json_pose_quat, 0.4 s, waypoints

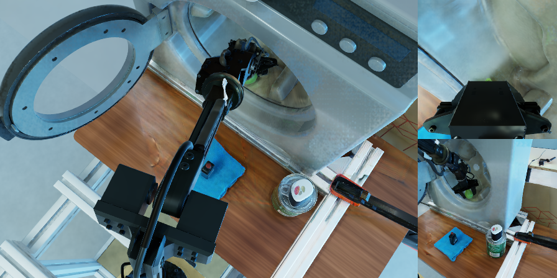R 365 113 126, 39 11 -92, 71 -66 23, 31. Camera 93 -25 770, 21 17 -96, 62 -78 0
{"arm": {"position": [0.365, 0.113, 0.126], "rotation": [0.034, 0.889, 0.410, 0.203], "gripper": 0.031}}

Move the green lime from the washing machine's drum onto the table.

{"arm": {"position": [0.314, 0.119, 0.148], "rotation": [0.026, 0.854, 0.475, 0.211], "gripper": 0.019}}
